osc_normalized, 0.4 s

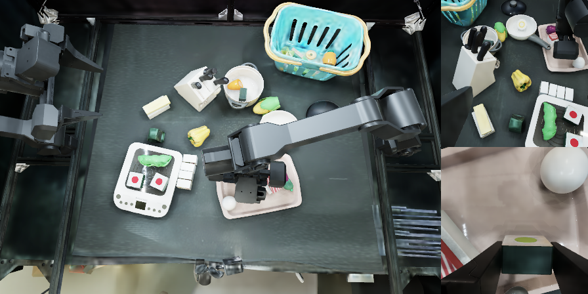R -103 -43 44, -16 1 -99, 10 99 0, 34. L 17 245 315, 7 -76 -64, -100 -9 0, 86. Camera -212 20 767, 27 0 -96, 0 -100 0

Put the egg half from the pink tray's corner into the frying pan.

[0.002, 0.003, 0.003, 0.001, 0.002, -0.007, -0.19, 0.000, 0.000, 0.000, 0.000, 0.000, 0.000, -1.00]
